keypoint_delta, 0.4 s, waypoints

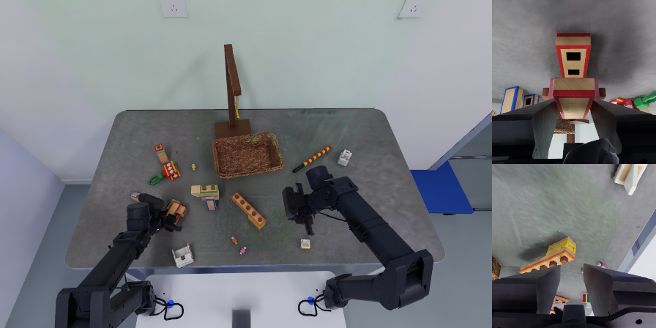R 153 816 337, -49 87 3, 11 10 -99, 25. L -272 898 377, 28 70 66, -93 1 38, 31. Camera 955, 1 83 56, 100 -1 0

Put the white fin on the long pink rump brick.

R542543449554523496539515504 L500498501529498489472499512
